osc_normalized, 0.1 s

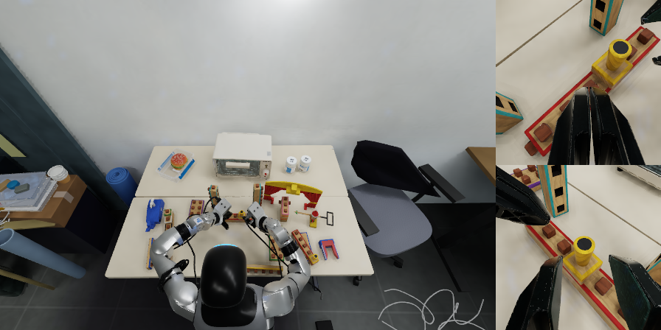R 364 -53 93, 59 66 -47, 74 -67 0, 34. L 373 19 83, 52 -57 -64, -74 -68 0, 1. Camera -111 -44 1030, 63 -2 -78, -2 -100 1

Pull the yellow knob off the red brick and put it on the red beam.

[0.030, 0.029, -0.047, 0.000, 0.000, 0.000, 0.19, 0.018, -0.007, 0.065, -0.026, -0.033, -0.036, 0.98]
